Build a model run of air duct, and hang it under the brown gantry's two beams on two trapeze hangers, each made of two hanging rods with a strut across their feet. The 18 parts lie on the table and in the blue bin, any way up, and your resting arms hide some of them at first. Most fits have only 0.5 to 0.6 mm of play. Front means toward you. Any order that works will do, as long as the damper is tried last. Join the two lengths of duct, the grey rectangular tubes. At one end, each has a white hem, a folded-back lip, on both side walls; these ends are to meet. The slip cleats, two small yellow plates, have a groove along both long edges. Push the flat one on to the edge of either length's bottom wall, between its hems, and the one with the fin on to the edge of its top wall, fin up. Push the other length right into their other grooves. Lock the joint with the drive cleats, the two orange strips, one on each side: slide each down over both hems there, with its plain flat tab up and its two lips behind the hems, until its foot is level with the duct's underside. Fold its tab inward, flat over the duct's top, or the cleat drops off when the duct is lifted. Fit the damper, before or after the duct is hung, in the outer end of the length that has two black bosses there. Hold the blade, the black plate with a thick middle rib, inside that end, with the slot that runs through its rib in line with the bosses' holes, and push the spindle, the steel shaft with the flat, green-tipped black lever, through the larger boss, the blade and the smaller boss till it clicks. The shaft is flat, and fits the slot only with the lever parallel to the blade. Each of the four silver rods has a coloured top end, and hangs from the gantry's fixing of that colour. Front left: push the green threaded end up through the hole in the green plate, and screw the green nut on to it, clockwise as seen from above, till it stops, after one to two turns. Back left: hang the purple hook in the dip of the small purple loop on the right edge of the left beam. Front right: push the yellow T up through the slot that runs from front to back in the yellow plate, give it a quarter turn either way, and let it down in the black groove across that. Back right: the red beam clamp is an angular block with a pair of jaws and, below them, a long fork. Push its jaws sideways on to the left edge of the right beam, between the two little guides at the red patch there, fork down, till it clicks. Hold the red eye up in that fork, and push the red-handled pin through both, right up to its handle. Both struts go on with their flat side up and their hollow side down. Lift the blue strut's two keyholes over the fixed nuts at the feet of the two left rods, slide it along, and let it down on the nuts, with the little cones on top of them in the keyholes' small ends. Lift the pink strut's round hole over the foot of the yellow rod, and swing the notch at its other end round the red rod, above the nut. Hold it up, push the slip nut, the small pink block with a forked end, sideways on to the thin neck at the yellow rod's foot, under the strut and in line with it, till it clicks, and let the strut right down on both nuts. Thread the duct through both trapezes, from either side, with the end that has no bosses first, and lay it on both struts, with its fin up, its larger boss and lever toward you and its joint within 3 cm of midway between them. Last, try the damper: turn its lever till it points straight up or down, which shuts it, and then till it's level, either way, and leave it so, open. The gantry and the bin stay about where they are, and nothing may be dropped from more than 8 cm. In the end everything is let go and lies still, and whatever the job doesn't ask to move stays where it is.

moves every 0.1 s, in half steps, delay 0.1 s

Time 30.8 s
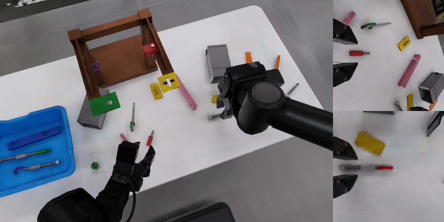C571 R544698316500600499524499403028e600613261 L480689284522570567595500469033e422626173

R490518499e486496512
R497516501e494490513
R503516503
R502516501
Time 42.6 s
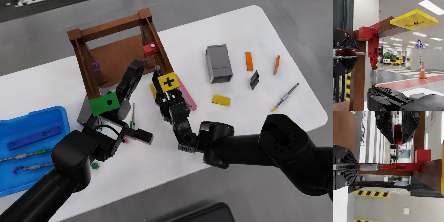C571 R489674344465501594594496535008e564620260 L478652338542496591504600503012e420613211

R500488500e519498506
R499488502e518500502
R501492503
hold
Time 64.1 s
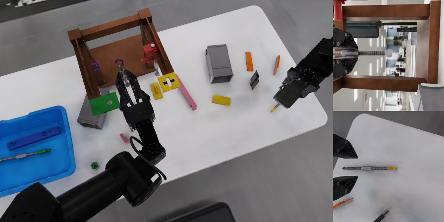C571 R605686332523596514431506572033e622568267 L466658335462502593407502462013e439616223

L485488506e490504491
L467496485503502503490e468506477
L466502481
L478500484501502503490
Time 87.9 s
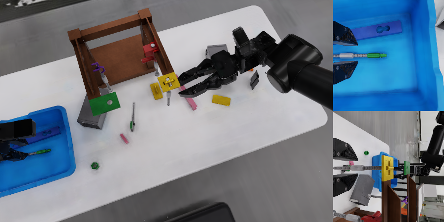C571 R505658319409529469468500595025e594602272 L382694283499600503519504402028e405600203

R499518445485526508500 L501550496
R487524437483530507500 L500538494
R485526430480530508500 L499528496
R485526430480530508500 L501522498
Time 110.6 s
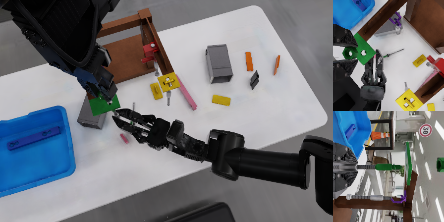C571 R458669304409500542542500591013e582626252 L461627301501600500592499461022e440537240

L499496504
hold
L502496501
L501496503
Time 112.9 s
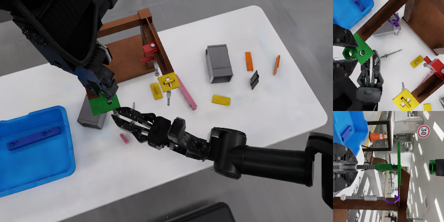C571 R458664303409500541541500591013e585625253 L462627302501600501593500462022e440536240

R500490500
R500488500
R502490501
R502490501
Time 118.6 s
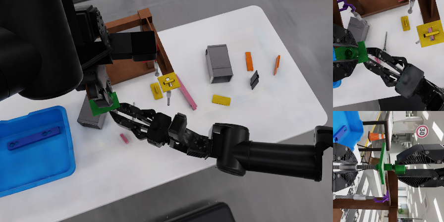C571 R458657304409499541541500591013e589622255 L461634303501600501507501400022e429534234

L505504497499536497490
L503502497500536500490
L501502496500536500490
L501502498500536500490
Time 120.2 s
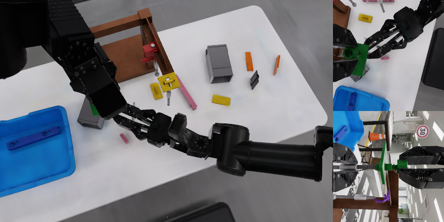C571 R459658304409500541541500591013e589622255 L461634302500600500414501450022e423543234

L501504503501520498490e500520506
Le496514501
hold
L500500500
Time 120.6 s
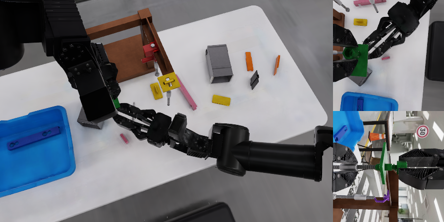C571 R459658304409500541541500591013e589622255 L461634303501600501408501461022e424546235

hold
hold
hold
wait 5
L500500500500500500527
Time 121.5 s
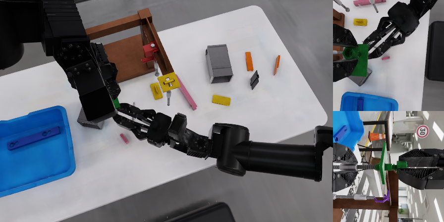C571 R459658304409500541541500591013e589622255 L461634303501600501408501461022e424546235

L500500500500500500527
L500498500500500500523
L500498500500500500509
hold
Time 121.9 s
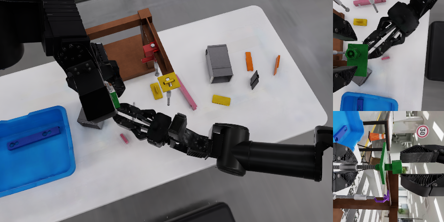C571 R459658304409500541541500591013e589622255 L461634303501600500408501461047e424546235

hold
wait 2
L500500500500470500500
L500500500500440500500
L497500495499432502500
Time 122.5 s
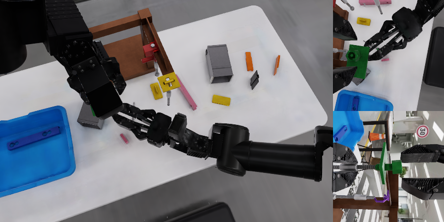C571 R459658304409500541541500591013e589622255 L462634304502600501416502446048e423545234

L497500495497432501500
L497500495498434499500e490494491
L497502497500434500500e493500496
L503502497500432500500
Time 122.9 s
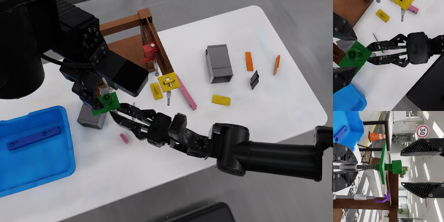C571 R459658304409500541541500591013e589622255 L461634303501600501454501411048e421542232

L503502497498432499500
L503500499500434500500
L501498503500432500500
L503500499497432501500
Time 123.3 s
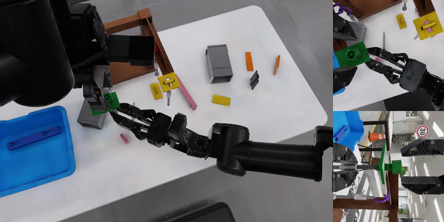C571 R459658304409500541541500591013e589622255 L461634303502600501504500400048e424542233

L501500503500432500500
L503500503500432500500e519544525
L501500503500432500500e522554528
L509504499499432497500
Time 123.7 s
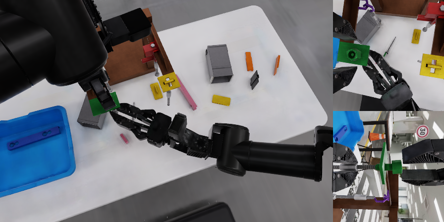C571 R459658304409500541541500591013e589622255 L461634303500600501553501415048e429546238

L504502501499430497500
L506502502499460497500
L491494510501480503500
L489494507501494503460
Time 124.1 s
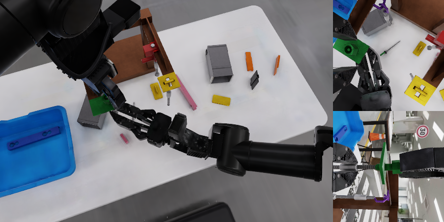C571 R459658304409500541541500591013e589622255 L463634302502600500579499439048e434551242

L493500502501500503460e501488498
L494500500501500503463e501488498
L496500499499500502480
L498500499499500502480
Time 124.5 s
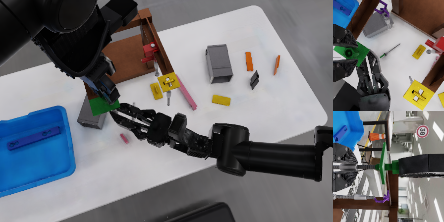C571 R459658304409500541541500591013e589622255 L462634303501600501580500440021e434549242

L499500497500500500480
hold
hold
hold
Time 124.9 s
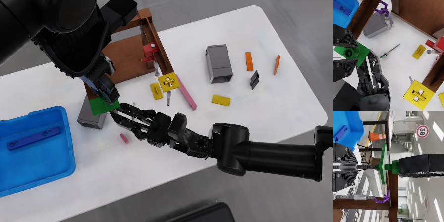C571 R459658303409500541541500591013e589622255 L462634303501600501580500440021e434549242

hold
L500500500500516500490
L500502500499532502490
L501502498501538503490
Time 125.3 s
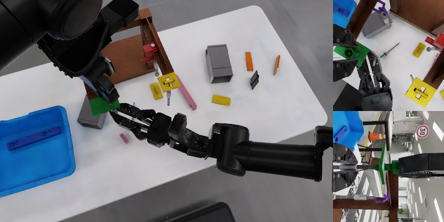C571 R459658304409500541541500591013e589622255 L462634303501600500575500434021e434548241

L499502497502538501490
L498502499500538500490e492464485
L498500499499538502490e494470485
L496498501501538503490
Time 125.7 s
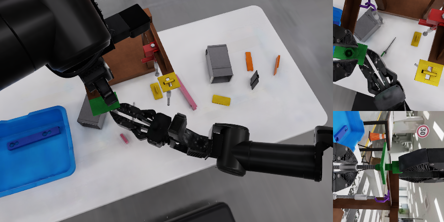C571 R459658304409500541541500591013e589622255 L462634303501600500554500416021e431542238

L498500499500538500490
L496502499500538500490
L498502499502536501490
L498500499502536501490
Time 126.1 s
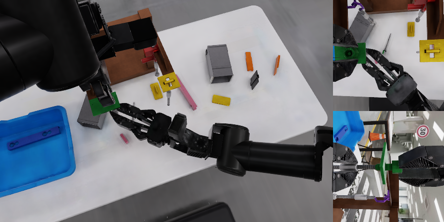C571 R459658304409500541541500591013e589622255 L462634303501600500528500404021e429539236

L498500499499538502490
L497500501499538502490
L497500501500536500490e478510491
L496500501502536501490e476514490
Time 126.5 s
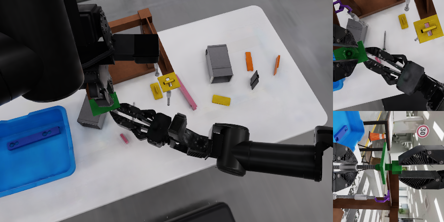C571 R459658304409500541541500591013e589622255 L462634303500600500500500400021e427538234

L499502502503536499490
L497502501500536500490
L497502501500536500490
L497502503500536500490
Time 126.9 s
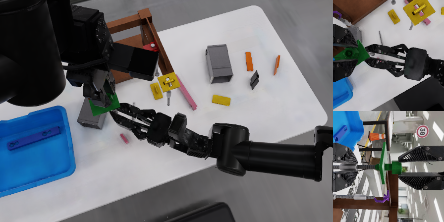C571 R459658304409500541541500591013e589622255 L462634302500600500473500404021e423539232

L497502503500536500490
L497502503502536501490
L497502503503536499490
L499500504501536498490
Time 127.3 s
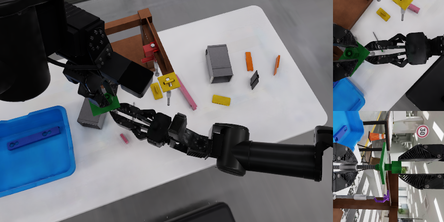C571 R459658304409500541541500591013e589622255 L462634302500600501447500415021e422540232

L499500504500536500490
L499500504500536500490
L499502504502536501490e498524508
L498502506502536501490e499524508
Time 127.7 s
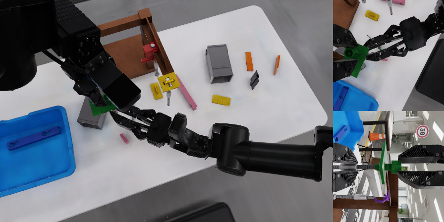C571 R459658304409500541541500591013e589622255 L461634302500600500426500433021e422543233

L498500506501536498490
L498500506500536500490
L498500506502536501490
L498500506502520501490
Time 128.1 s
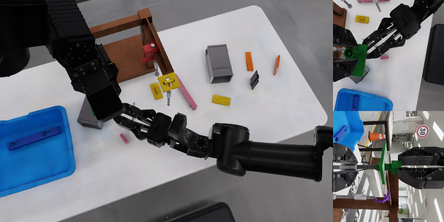C571 R459658304409500541541500591013e589622255 L461634302500600500410500456021e423546235

L498500506
L498498506
L498498506
L500500500
hold
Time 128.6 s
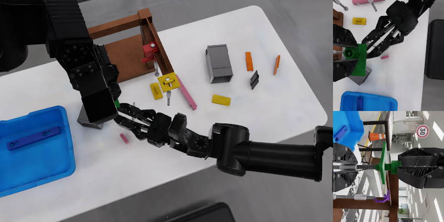C571 R459658304409500541541500591013e589622255 L461635302500600500408500461021e424547235

hold
hold
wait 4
L500500500498500499528
L500500500498500499528
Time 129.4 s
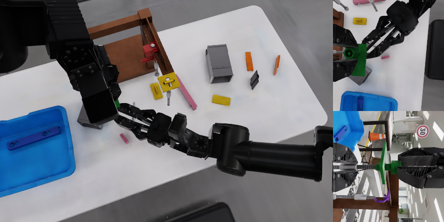C571 R459658304409500541541500591013e589622255 L461634302500600500408500461023e423547235

L500500500500500500523
L501500498500502500508
hold
hold
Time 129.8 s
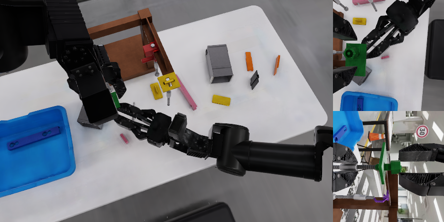C571 R459657304409499541541500591013e589622255 L461635302500600500408500461047e423547235

hold
hold
L500500500500470500500
L500500500500440500500
L497500495499432502500
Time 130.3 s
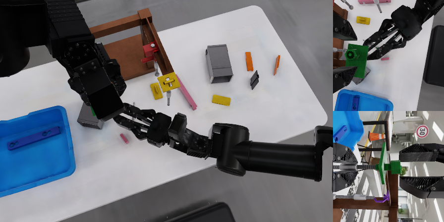C571 R459658304409500541541500591013e589622255 L462634303501600501415501447047e422546234

L500500494497432501500
L500500494498434499500
L499500497500434500500e493500496
L498498499501432503500e499504502
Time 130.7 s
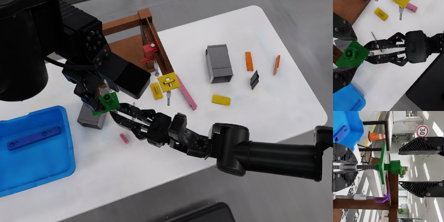C571 R459658304409500541541500591013e589622255 L461635303501600500453500412047e421543232

L506500496500432500500
L506502496500434500500
L505500497500434500500
L504500499500434500500
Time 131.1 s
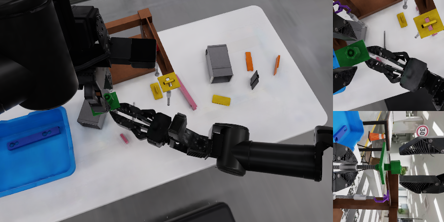C571 R459658304409500541541500591013e589622255 L461635302500600500504500400047e422544234

L504500501501432498500
L504500501501432498500
L504500501501432498500
L506500502501432498500
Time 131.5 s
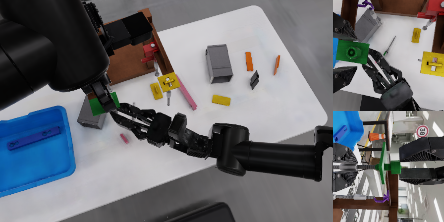C571 R459658304409500541541500591013e589622255 L461634302500600501553501415047e427549238

L508500501499430497500
L502496507499460497500
L489492513500480500500
L491496510502494501460
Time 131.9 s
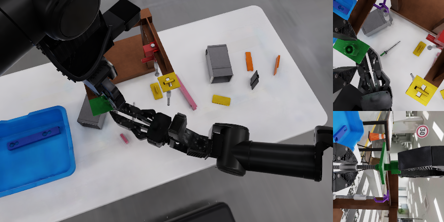C571 R459658304409500541541500591013e589622255 L462635302501600500579499438047e433552242

L499500504502500501460e504484499
L500500500500500500463e504484499
L496498499499500502480
L498498499499500502480
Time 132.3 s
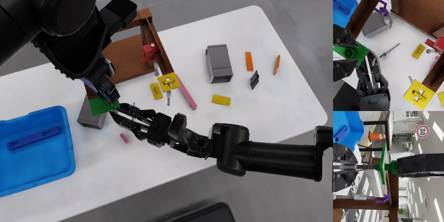C571 R459658304409500541541500591013e589622255 L462635303501600501580500439021e434550242

L498498499499500502480
hold
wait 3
L498500499500516500490
L500502500500532500490
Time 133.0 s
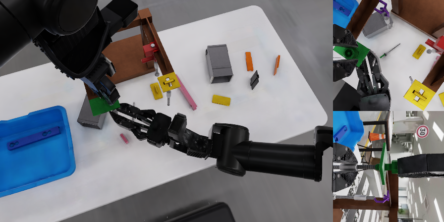C571 R458658303409500541541500591013e589622255 L462634303501600501578500438021e434549242

L499504497501538503490
L499504497501538503490
L498502499500538500490e492466485
L498502499500538500490e492472487
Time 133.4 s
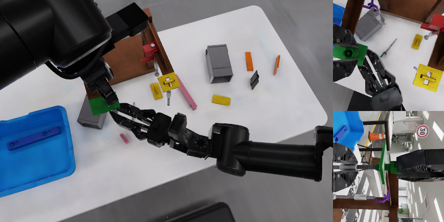C571 R459658304409500541541500591013e589622255 L462635303501600501559500419021e431544239

L496502499501538503490
L496502499501538503490
L496502499499538502490
L496502499500536500490
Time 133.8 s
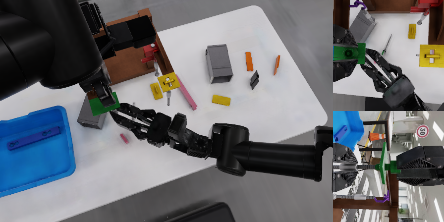C571 R459658304409500541541500591013e589622255 L462635303501600500534500406021e429540236

L496502501502536501490
L496502501502538501490
L497502501499538502490e480508491
L497500501499536502490e480512491
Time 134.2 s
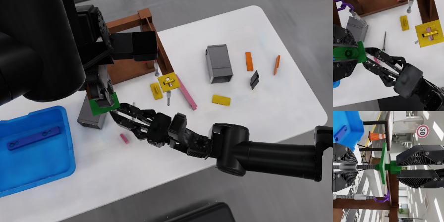C571 R458658304409500541541500591013e589622255 L462635303501600500506500400021e427538234

L499504502503534499490
L497504501503536499490
L497502501500538500490
L497500503500536500490
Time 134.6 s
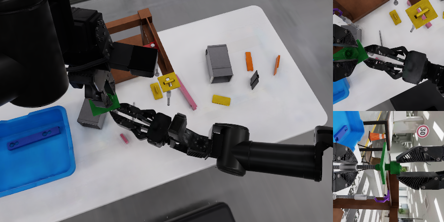C571 R459658304409500541541500591013e589622255 L462635302501600500479500402021e423540233

L497500503502536501490
L497502503502536501490
L497504503500536500490
L497504503500536500490
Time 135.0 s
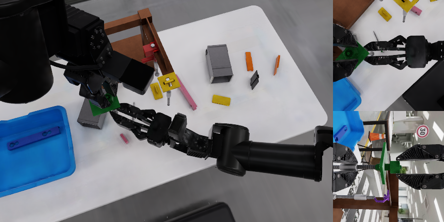C571 R459658304409500541541500591013e589622255 L462635302501600500452500412021e422541232

L497504503502536501490
L498504506503536499490
L498502506501534498490e496524505
L498500506500534500490
